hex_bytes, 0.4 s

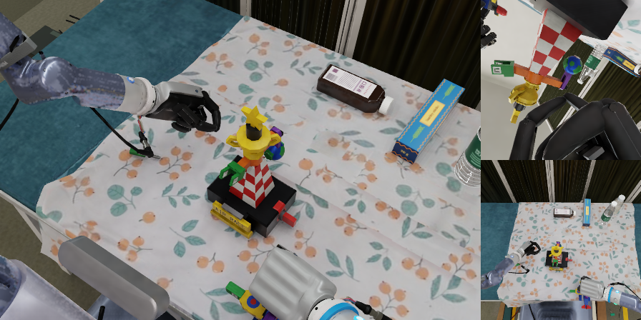R 68 734 253, 0 100 -1, -80 1 60, 23, tips -36 73 128, -36 118 135, -33 84 80, -50 84 71, -68 90 65. L -42 700 547, 91 8 -40, 32 48 82, 0, tips 43 83 123, 48 106 130, 39 83 79, 54 84 68, 70 91 59. Camera 822, 0 82 57, 100 0 0

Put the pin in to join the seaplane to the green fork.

800800800800800800FFF80080080080080080080080080080080080080080080093683C61477291D8FCA578147A3827808825813800800800800800800800800800
